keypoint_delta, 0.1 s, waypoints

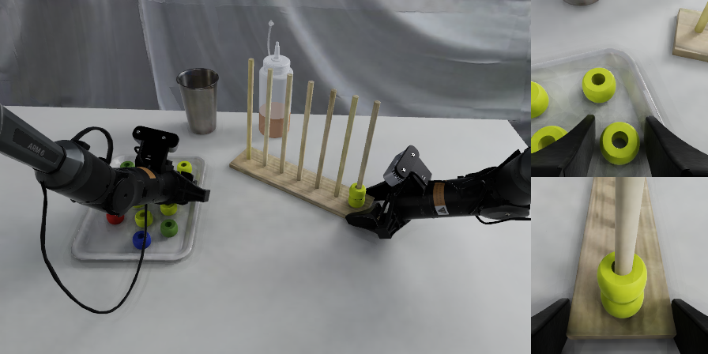R 183 501 485, -69 58 43, 54 2 84, 71. L -146 492 529, 25 63 73, 94 0 -33, 37. Camera 513, 1 67 74, 100 -2 0

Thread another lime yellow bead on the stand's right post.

R501500500504499506495499492 L500500501477500507522500491
